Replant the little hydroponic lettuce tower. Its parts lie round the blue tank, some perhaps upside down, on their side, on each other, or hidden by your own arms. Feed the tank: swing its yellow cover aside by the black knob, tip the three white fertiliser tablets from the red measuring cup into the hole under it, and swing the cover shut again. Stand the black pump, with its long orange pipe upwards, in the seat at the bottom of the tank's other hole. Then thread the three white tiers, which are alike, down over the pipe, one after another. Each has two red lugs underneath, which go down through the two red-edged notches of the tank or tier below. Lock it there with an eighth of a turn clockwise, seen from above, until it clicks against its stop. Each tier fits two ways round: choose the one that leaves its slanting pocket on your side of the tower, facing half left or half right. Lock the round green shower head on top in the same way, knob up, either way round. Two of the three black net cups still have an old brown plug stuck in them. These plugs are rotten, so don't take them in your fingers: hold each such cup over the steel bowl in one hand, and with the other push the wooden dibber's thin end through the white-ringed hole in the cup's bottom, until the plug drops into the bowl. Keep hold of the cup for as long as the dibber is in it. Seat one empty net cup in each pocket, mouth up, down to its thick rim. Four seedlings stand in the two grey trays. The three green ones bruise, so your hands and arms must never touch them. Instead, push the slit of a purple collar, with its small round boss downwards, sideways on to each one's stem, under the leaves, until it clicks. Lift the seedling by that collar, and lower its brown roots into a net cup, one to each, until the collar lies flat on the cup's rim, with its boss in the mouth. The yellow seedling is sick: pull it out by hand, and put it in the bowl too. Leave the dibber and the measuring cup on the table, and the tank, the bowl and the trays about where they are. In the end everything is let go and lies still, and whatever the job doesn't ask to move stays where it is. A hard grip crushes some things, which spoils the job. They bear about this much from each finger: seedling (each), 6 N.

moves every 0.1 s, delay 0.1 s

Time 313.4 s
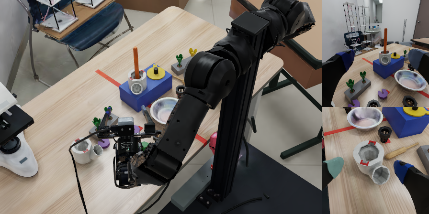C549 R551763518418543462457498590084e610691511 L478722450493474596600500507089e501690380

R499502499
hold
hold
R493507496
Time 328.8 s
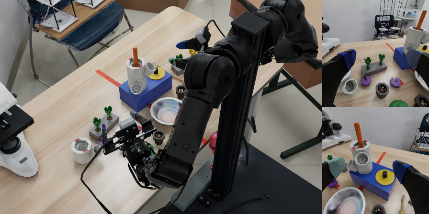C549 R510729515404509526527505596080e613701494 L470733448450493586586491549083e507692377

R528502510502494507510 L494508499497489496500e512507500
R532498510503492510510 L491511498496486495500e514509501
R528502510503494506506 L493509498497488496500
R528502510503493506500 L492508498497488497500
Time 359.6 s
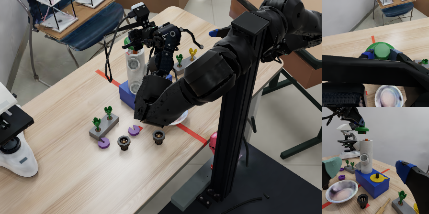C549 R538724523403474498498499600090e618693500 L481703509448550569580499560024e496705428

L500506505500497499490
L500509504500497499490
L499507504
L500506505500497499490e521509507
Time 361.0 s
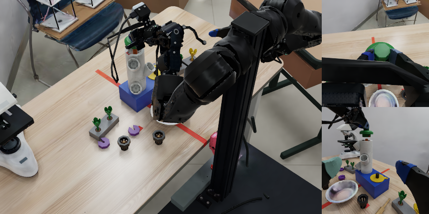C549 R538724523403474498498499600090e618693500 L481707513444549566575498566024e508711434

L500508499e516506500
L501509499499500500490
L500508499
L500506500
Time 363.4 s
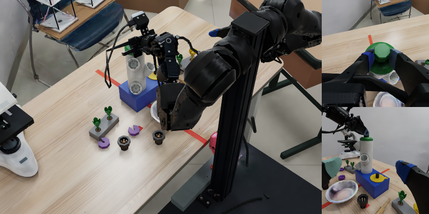C549 R538724523403474498498499600090e618693500 L481714513454549574584499554024e511714428

L499497500500518501490
L500498500500519501490
L499499500500519501490
L499499500500518501490
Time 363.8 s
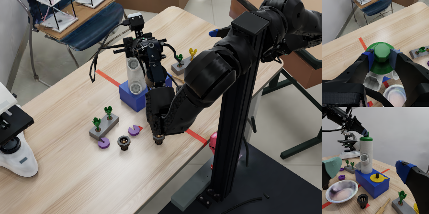C549 R538724523403474498498499600090e618693500 L481714513475549583596499529024e505712424

L499499500500518501490
L499499500500518501490
L499499500500519501490
L498499500499519501490
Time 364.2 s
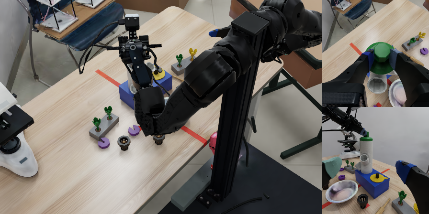C549 R538724523403474498498499600090e618693500 L482714512498549587600498503024e499709422

L497499500499510501490
L497499501
L499498501
hold
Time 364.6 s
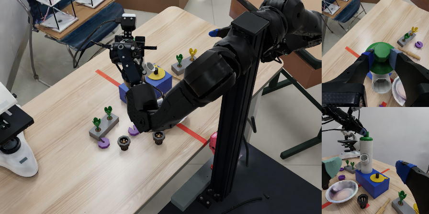C549 R538724523403474498498499600090e618693500 L481714512509549587600498490024e496706422

hold
hold
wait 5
L500499500500500500514
L500499500500500500513
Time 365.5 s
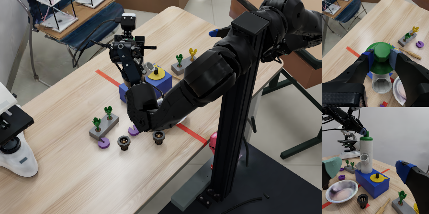C549 R538724523403474498498499600090e618693500 L481714512509550586600499490024e496706422

L501499500501501500511
hold
hold
hold
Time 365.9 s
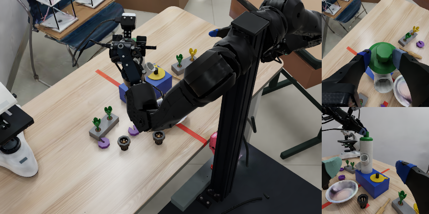C549 R538724523403474498498499600090e618693500 L481713512509550586600500490035e495706422

hold
L500494493500499499500
L499488486
L497481480
L497478477
L498485486
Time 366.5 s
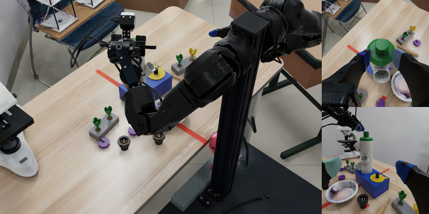C549 R538724523403474498498499600090e618693500 L481708506509550586599499490035e494705419

L499495495
hold
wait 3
R499507500498504497493 L505510490501498499500
R498515500497507493493 L509520480503497500500
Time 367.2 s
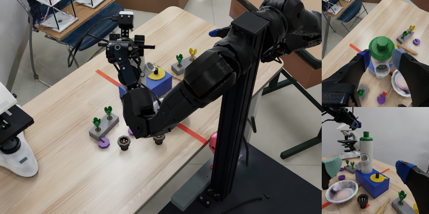C549 R538725523403475499499499600089e618693500 L480706503508549587600499491035e494705415

R498519498497508491495 L511527473504496501500
R499511498498505495500 L507516483503498501500
R499510498498505495492 L508516483502498500507
R499515500497507492492 L508518480504497501507
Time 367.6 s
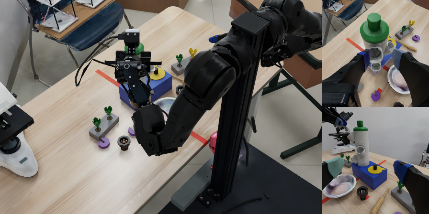C549 R538731523402484508508502600081e619693497 L484714496505545589600499495036e502708404

R499518499497508491500 L512528473503497500500
R499511498498505495500 L508518482
R499511498498505495493 L507517482502498500500e513493477
R499515500497507492493 L508519479504497501500e516490473
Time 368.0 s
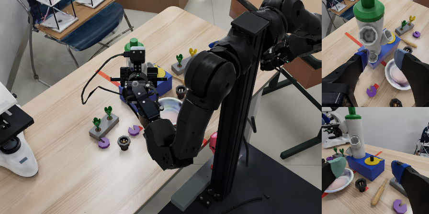C549 R538737524402495517517504599074e621693495 L487722488501540592600499499041e511709394

R499517499497508491496 L511529473502496500500
R499510499498505495500 L507520482502497500500
R499511499498505494492 L506520481502497500507
R499516500497507492492 L507522478504496500507
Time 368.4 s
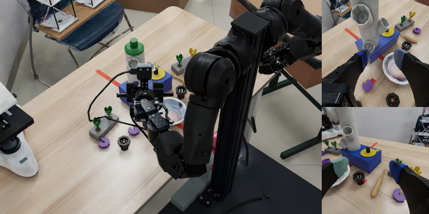C549 R538743524403506525526504597067e621694492 L491729480497535594600501503043e517705386

R498518498497508491495e500506486 L511530472502495499500
R499511498498506495500e500505489 L507520481501497499500e508491489
R499510498498506495492 L507520482501497499500e505492491
R499515498497507492492 L508522479503497500500
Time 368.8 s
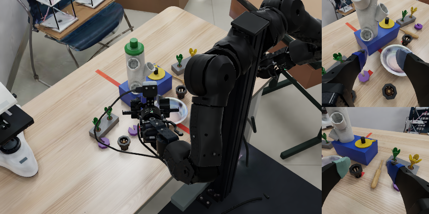C549 R538750524407516534535504594060e621696489 L493736472492530595600501508048e523702381

R498518497496507491495 L514531473502497499500
R499512497497505495500 L509522481501497499500
R498511498498505495492 L509521481502497499511
R498515500498507493492 L509522478504497500511
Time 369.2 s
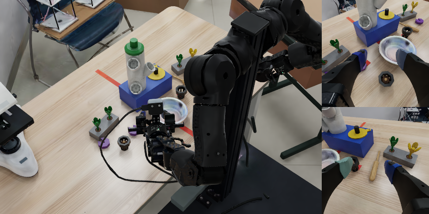C549 R538756524413527541544503590052e620697487 L497744464489526596599501511050e526700378

R496516499497508492500 L513531472502496499506
R496509499498505495500 L509522481
R496510499498505495490 L509521482501498499500
R497514500498506493490 L508521480504497501500
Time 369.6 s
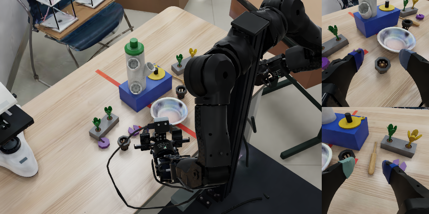C549 R538762524420537548552501585044e619700484 L500752456485521597599500516058e529701379

R496515498498506493494 L509526478502497500500
R497511499499505494500 L507520483502498500500
R495512502499503496500 L502515495
R493512504 L500513504
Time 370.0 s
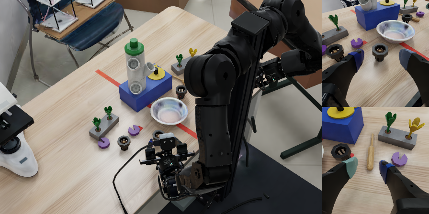C549 R538767523427545552558499581036e616703482 L503760449481517597598499519058e530703381

R493512505499501498500 L499510508501499500500
R494510503 L500508506
R495508502 L501507504
R496507502500501499500 L500506504
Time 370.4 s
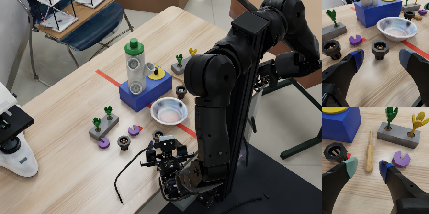C549 R536771525429547553559498581036e612705483 L503763451480517597598499520058e530706385

R496507502 L500506504
R496507502 L500506505
R497507502499500499500 L500506504
R498504501 L501503503
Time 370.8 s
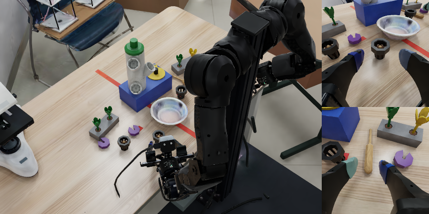C549 R534774526430548554560498580036e610707483 L503766452480517597598499520058e529708387

R498501500 L501501501
hold
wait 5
R495506503
R490511506500500498500
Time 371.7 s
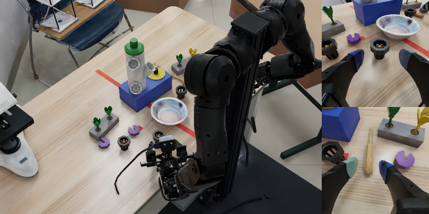C549 R534775526430548553560498580036e609708483 L503766453480516597598499520058e529708388

R489512507
R491509507
R494508505
R495505505
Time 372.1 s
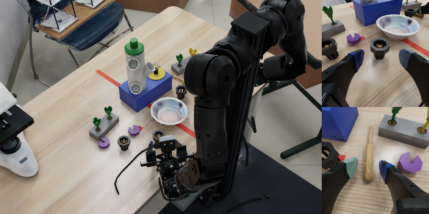C549 R530779528432550553560497580036e603710484 L503766453480516597598499520058e529708388

R495504504
R496503503
R496504503
R496505503
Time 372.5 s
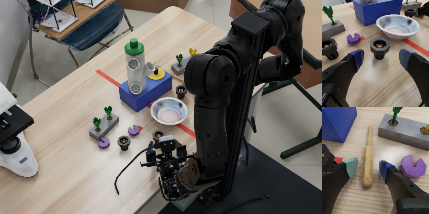C549 R529781530432550553560497580036e601711485 L503766453480516597598499520058e529708388

R496504503
R498501501500500500464
R499499501500500500464
R500499501500500501478
